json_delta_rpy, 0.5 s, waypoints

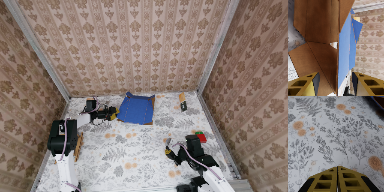R 184 -177 118, 42 66 -62, 84 -54 0, 0. L 478 128 106, 24 -91 -33, -3 -35 94, 45. Camera -89 -35 896, 67 -4 -74, -7 -100 -1

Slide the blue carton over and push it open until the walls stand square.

{"right": {"position": {"x": -0.2, "y": 0.0, "z": -0.2}, "rotation": {"roll": 0.0, "pitch": 0.1, "yaw": 0.0}}, "left": {"position": {"x": 10.7, "y": -19.5, "z": -4.3}, "rotation": {"roll": -1.1, "pitch": -1.6, "yaw": 0.2}}}
